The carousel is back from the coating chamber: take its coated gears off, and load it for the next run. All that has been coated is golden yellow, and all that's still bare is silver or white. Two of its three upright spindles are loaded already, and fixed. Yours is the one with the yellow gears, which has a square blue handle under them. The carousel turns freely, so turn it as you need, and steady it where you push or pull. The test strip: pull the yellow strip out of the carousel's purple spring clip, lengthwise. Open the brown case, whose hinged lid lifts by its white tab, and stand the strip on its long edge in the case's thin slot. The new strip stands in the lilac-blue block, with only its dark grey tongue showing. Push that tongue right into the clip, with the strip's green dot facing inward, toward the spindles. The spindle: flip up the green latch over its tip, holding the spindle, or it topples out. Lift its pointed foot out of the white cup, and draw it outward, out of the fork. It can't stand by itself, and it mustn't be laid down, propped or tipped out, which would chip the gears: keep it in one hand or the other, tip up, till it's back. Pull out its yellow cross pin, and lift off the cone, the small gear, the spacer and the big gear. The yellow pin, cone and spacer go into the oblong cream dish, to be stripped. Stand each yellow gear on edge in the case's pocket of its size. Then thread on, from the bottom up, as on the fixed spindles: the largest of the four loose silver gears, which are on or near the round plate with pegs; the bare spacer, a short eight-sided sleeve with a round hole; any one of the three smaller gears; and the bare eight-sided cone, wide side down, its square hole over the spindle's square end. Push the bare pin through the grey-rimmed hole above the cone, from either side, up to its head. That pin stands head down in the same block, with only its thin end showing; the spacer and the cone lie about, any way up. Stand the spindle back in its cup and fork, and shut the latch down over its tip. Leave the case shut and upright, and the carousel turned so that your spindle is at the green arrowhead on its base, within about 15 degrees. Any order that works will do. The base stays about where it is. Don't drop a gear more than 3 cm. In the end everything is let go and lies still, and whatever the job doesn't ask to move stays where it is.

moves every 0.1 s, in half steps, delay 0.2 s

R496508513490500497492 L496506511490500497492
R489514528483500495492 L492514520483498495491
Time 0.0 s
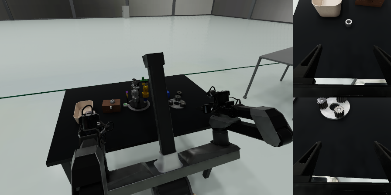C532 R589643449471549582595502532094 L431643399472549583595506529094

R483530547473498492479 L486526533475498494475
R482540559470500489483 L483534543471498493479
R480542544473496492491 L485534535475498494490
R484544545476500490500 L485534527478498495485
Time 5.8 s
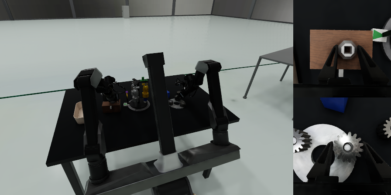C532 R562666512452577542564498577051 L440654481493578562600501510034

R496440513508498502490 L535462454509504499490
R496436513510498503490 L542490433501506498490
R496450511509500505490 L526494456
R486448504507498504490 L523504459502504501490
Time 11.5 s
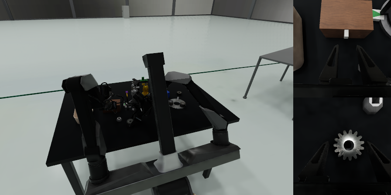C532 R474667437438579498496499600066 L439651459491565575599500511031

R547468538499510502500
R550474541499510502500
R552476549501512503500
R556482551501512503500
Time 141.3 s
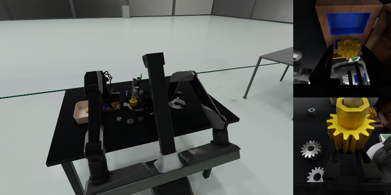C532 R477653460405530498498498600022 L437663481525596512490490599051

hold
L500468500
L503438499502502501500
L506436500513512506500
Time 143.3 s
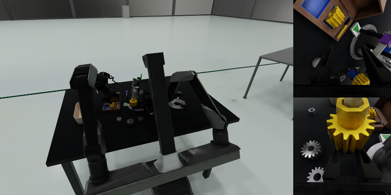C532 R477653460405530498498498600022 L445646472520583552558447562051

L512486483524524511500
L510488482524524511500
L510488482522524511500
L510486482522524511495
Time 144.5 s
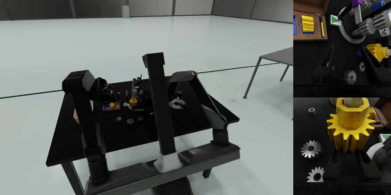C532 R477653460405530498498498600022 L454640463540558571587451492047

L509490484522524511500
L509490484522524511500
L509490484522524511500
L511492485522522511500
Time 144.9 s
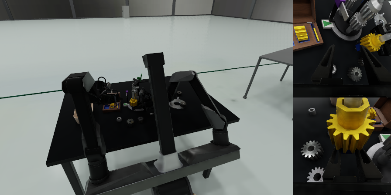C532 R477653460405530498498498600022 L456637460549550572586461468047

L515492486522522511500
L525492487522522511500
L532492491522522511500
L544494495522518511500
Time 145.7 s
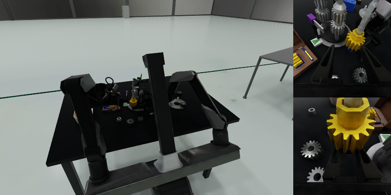C532 R477653460405530498498498600022 L468633456562535570576492436047

L521500500508504502500
L521502500505504504500
L519502500505504504500
L517500499506504502500
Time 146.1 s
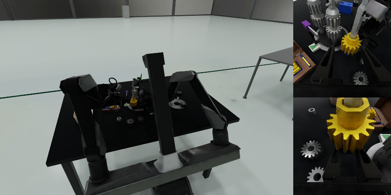C532 R477653460405530498498498600022 L471633456563533570575496434047

L517500499506504502500
L516502501505504504500
L510502501
L504502499
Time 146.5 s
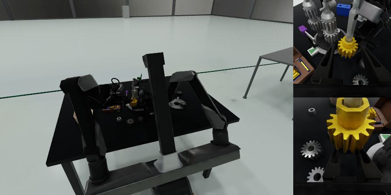C532 R477653460405530498498498600022 L474633456564531570573501432047

hold
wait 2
L513508519501498498500
L527514535
L523516526499500497469
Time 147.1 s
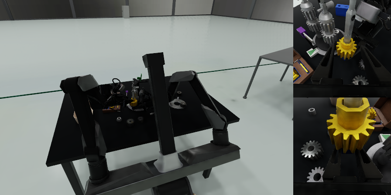C532 R477653460405530498498498600022 L475633457564531570573502432047

L512508510499500497469
L501502503501500498482
L499500502501500498490
L499498504500498500490
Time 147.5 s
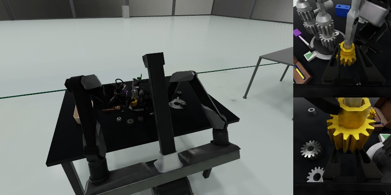C532 R477653461405530498498498600022 L478635460564530570573502432026

L499498502500498500490
hold
hold
L499484502
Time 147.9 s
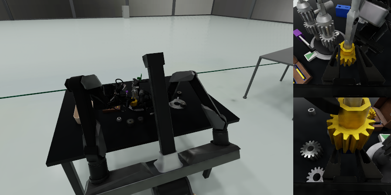C532 R477653461405530499498498600022 L478635460564530570573502432026

L499470502
L499444502
L499426502
L499414502505500497490
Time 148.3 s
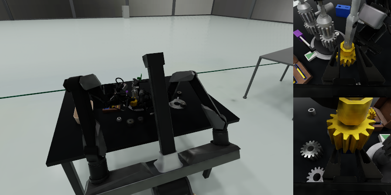C532 R477653461405530498498498600022 L479633460564532570574501432026

L497410501505500497490
L497410501505500497490
L497410501505500497490
L497414501505500497490
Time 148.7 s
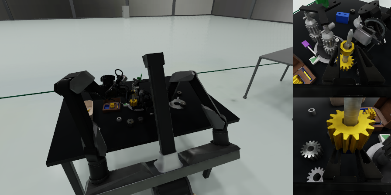C532 R477653461405530498498498600022 L479620460564532570573501432026

L500418500505500497490
L494432500503498499490
L485440500500498500490
L460474500492496504490
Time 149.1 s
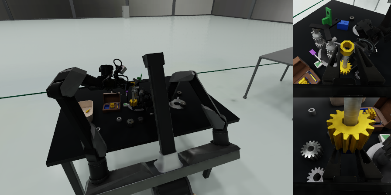C532 R477653460405530498498498600022 L479606460564532570574501432026

L439500502487492509490
L430518503484488512490
L430520503482488509490
L427524505482488511490
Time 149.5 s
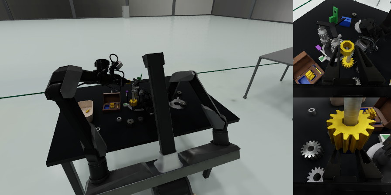C532 R477653460405530498498498600022 L471603460561539569575499434026

L425526506481488513490
L425526506482488511490
L425528506480488511490
L425530506479488512490
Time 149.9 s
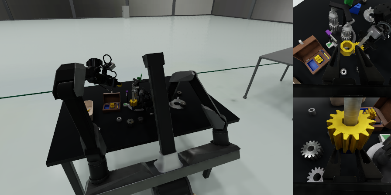C532 R477653460405530498498498600022 L457608460553552567580497440026

L425530506479488512490
L427532505480488511490
L429534505481488509490
L430538503481490509490
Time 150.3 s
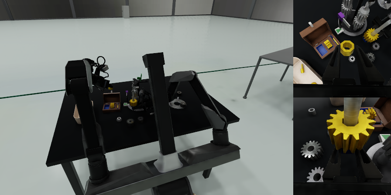C532 R477653460405530498498498600022 L443613460543565562584496446026

L430542503480490511490
L432544504478488510490
L457528503486492504490
L459530504488494505490
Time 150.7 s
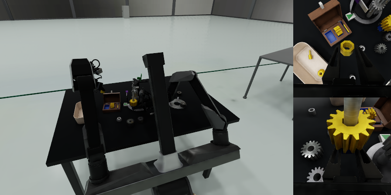C532 R477653460405530498498498600022 L430620460534576556587496452026

L448540501485492508490
L437546501482490509490
L435550501481490507490
L437550501481492507490
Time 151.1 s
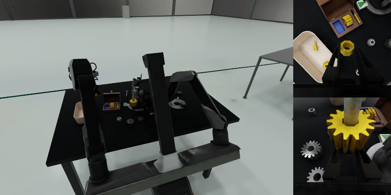C532 R477653460405530498498498600022 L421627460527582550590497456026

L437550501482492509490
L437550501482490509490
L435548499481490507490
L437548500481492507490
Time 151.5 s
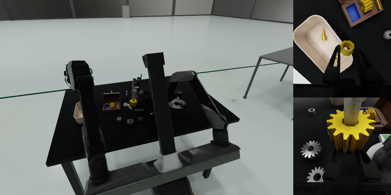C532 R477653460405530498498498600022 L409636461519589541592498462026

L439554502483492507490
L444560504486492506490
L451556502487492507490
L470564501491494503490
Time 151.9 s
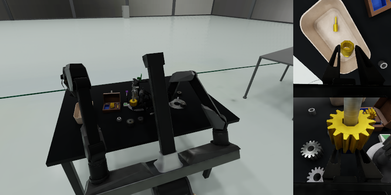C532 R477653460405530498498498600022 L397645461511594531594499467026

L488572505
L498552499
L505552497
L501560503
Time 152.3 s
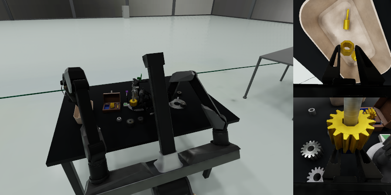C532 R477653460405530498498498600022 L391657461508596527595501470026

L504542499497500497514
L504522495495500496513
L501506498498500499509
hold
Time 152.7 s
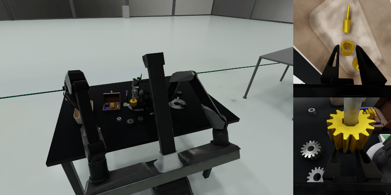C532 R477653460405530498498498600022 L392665461509596526595500470033

hold
hold
L500468500
L497436497
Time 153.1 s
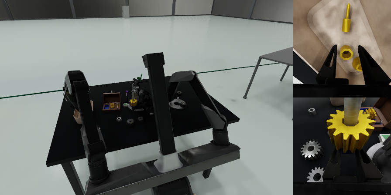C532 R477653460405530498498498600022 L392666461509596525595499470037

L507408498509502499500
L518400497515502498500
L544424495518506495511
L562448496524510491511
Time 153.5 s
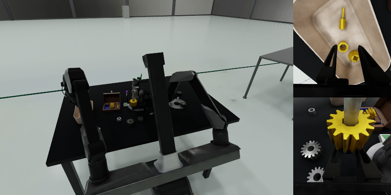C532 R477653460405530498498498600022 L394655461511596527595498469037

L559470491518508491506
L561474492518508491519
L569474494523510488519
L557476490519508491510
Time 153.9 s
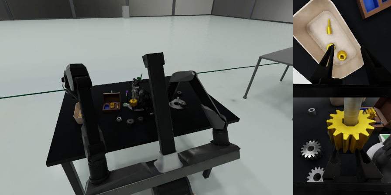C532 R477653460405530498498498600022 L404646460518591538593496464052

L557474490519508491505
L567474492523510488505
L559478491518508491500
L559480491518508491500
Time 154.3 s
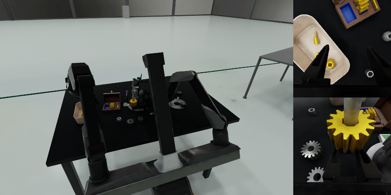C532 R477653460405530498498498600022 L416642459527583549591495458069

L567478492523510488500
L557482490518510489500
L560486489520510489500
L569490492523510488500
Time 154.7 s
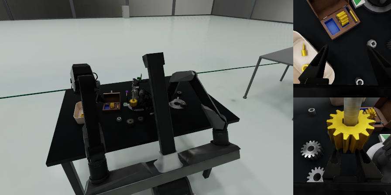C532 R477653460405530498498498600022 L428638458537573558587494452070

L558494489516508490500
L558498489518510491500
L570500490523510488500
L559504487516508488500
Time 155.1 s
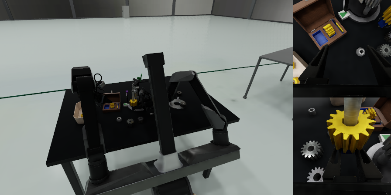C532 R477653460405530498498498600022 L439637457544562564584495446070

L556506488516510490500
L566506491521510488500
L558508489516508490500
L554512487513510491500
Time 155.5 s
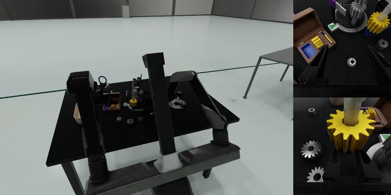C532 R477653460405530498498498600022 L451636456553548570581497441070

L553510491514510490500
L549512490512508489500
L538514491507506492500
L531512493504506495500
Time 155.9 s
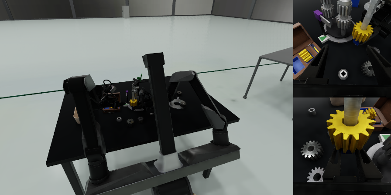C532 R477653460405530498498498600022 L462636454560534572577500436070

L527508494504504495500
L523506494504504495500
L518508495503504497500
L516508496
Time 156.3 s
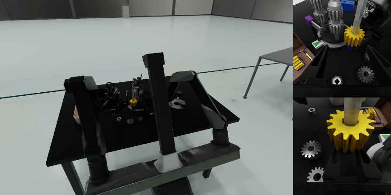C532 R477653460405530498498498600022 L467637454563529572575501434070

L516508496501502496500
L518506495504504495500
L514508496
L508508496
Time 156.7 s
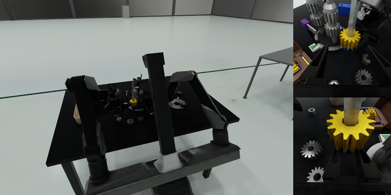C532 R477653460405530498498498600022 L470637453565526572574502433070

L503504499
hold
hold
hold
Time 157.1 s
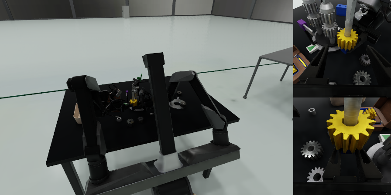C532 R477653460405530498498498600022 L471638453566525571573501432070

L514506515
L528508532501500498500
L538510541
L539514543
L525510527500502500469
L512506510500500500469
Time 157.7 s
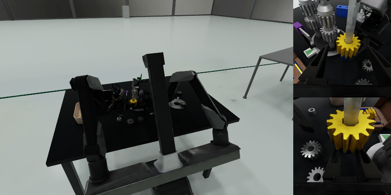C532 R477653460405530498498498600022 L476639459565525572574501433070

L501502503500500500482
L499502502500500500490
L499500502500500500490
L500502500500500500490
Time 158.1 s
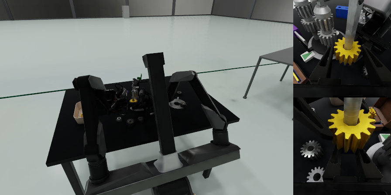C532 R477653461405531498498498600022 L479640461566524571573501432050

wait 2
L497486501
L498472499
L498444499
L499420502
R503504503 L501398504509500497490
R505510504500502494490 L500386506514500496490
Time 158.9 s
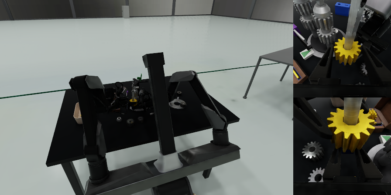C532 R476652460404529497497498600022 L479638460565530570574498432050

R504516501498502493490 L500380506516500496490
R503514499 L498384506514500496490
R502512501 L499386504514500496490
R502512501 L496388505514500496490
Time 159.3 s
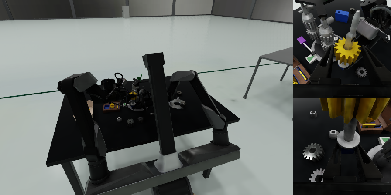C532 R476651460404529498497498600022 L479624460565531570574498432049

R503514499 L497388503512500495490
R503514499 L497390503512500495490
R503514499 L497396503512500495490
R504514499 L497404503512498495490
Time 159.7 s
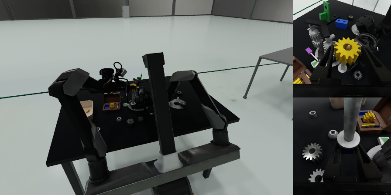C532 R476651460404529498498498600022 L479609460565530570573499432049

R503514499 L482432509506504508490
R503514499 L471454514499508518490
R503514499 L456474522494506525490
R503514499 L455486524494508527490
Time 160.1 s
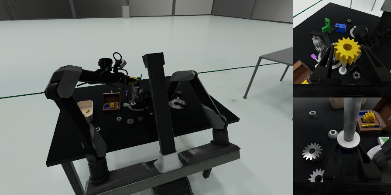C532 R476651460404529498498498600022 L478599460566534567571502429049

R503514499 L452506525493508529490
R503512497 L454518528493508529490
R503508499 L454530528491506531490
R503506499 L454534528490506532490
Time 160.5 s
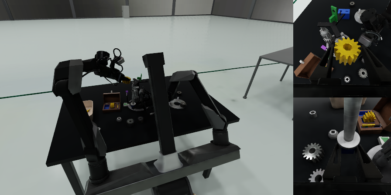C532 R476651460404529498498498600022 L470600463561553559564511424049

R503506499 L454536526490508532490
R501506498 L454538526491508531490
R500506500 L454540526491508531490
R503506499 L454540526490508532490
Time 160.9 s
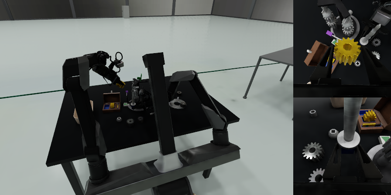C532 R476651460405530498497498600022 L461609466550572549555518418049

R502504501 L457540524488508532490
R502504501 L459540525489508530490
R503504499 L457542524491508531490
R501504498 L457544524490508532490
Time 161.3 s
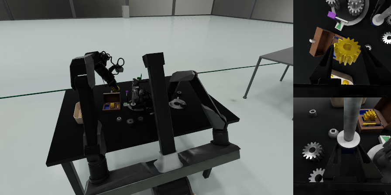C532 R476652460405530498497498600022 L451619469534586539544522413049

R501504498 L457542522488510532490
R502504501 L457542522489510530490
R502504501 L457546522488508532490
R501504498 L456550520488508532490
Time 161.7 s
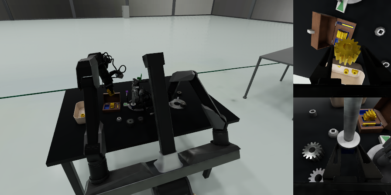C532 R476652460405530498497498600022 L443628473515595529532523408049

R501504498 L460554521486510531490
R501504498 L459558519484510531490
R502504501 L474538515492506519490
R502504501 L479540512491504514490
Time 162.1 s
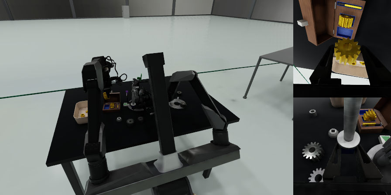C532 R476652460405530498497498600022 L434639476494598519520519404049

R501504498 L474536511492506519490
R501504498 L474540511490506518490
R501504498 L483526507495502511490
L487520507498500506490
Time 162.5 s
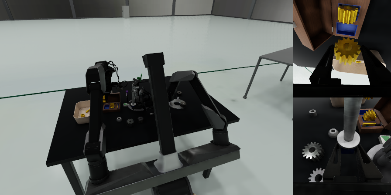C532 R476652460405530498497498600022 L429648478482598512514514402049

L490516505500502506490
L489516503498502506490
L491512501
L491508501501500504490
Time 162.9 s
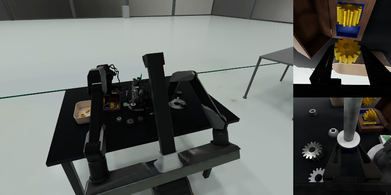C532 R476652460405530498497498600022 L428653479478597509512512401049

L493506502
L493504502501500504490
L492504504
L493502502501502503490
